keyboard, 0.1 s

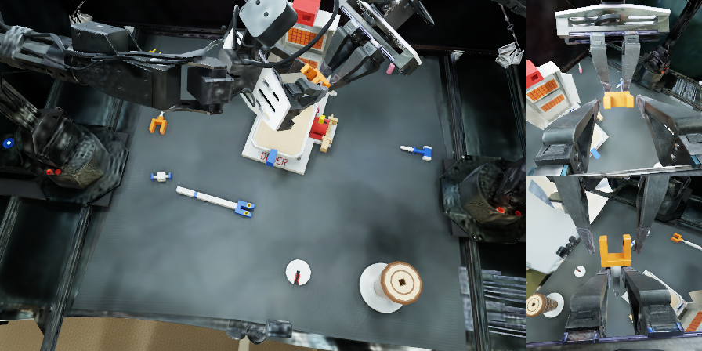R 100 447 334, -69 58 -43, -47 10 88, 13. L 73 427 321, 82 42 38, 47 -12 -88, 45. Camera 802, 1 93 38, 100 -1 0

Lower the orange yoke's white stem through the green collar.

R> x13 L> f1
